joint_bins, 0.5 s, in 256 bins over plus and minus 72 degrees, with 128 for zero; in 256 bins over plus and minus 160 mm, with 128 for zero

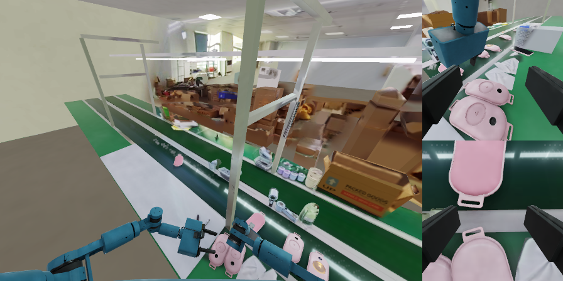R joints 124 -102 31 49 -2 -82 -80, 501 -227 67, 31 -31 -90, -69 -72 1, 71. L joints -112 -86 144 -59 -109 50 107, 406 -20 184, -11 -96 -25, -99 13 -6, 68. Torso joints 420. Base. Camera 53 -4 949, 87 0 -50, 0 -100 1

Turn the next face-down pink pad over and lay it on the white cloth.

130 128 123 126 130 129 131 251 128 127 128 128 128 127 128 239 128 128 128 128
